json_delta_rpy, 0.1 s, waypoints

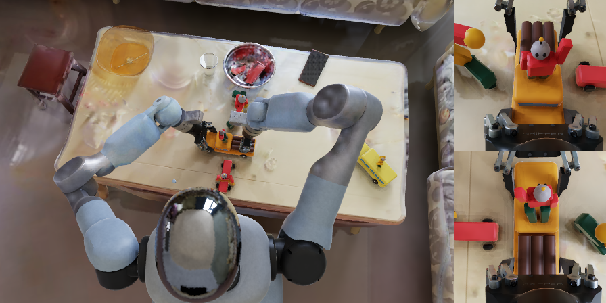R 434 -111 54, 3 16 -99, 99 -16 0, 71. L 452 -5 22, -8 -53 -85, -99 16 -1, 75. Camera -12 -42 1298, 31 -1 -95, -2 -100 0

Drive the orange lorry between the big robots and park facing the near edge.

{"right": {"position": {"x": -0.8, "y": -7.4, "z": 14.5}, "rotation": {"roll": 0.0, "pitch": -0.1, "yaw": 0.5}, "grip": 0.69}, "left": {"position": {"x": 1.6, "y": 10.5, "z": -2.0}, "rotation": {"roll": -0.1, "pitch": 0.3, "yaw": 0.0}, "grip": 0.68}}
